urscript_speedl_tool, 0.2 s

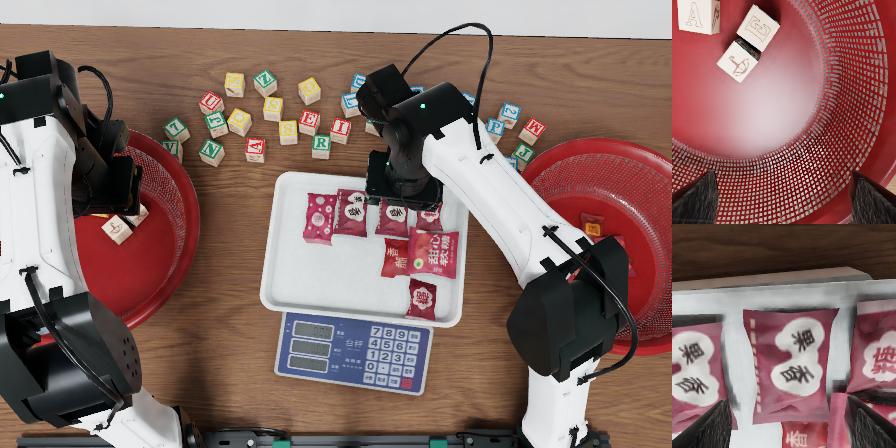R 119 777 329, -1 100 2, 99 1 -10, 54. L -276 728 292, 0 100 0, 100 0 1, 62. Camera 913, 4 94 35, 100 -4 0

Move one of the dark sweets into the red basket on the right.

speedl(in_tool([-0.004, 0.004, 0.068, 0.00, -0.01, 0.02]), a=5) # right
rq_move(117) # right
speedl(in_tool([0.000, 0.000, 0.000, 0.00, 0.00, 0.00]), a=5) # left
rq_move(97) # left
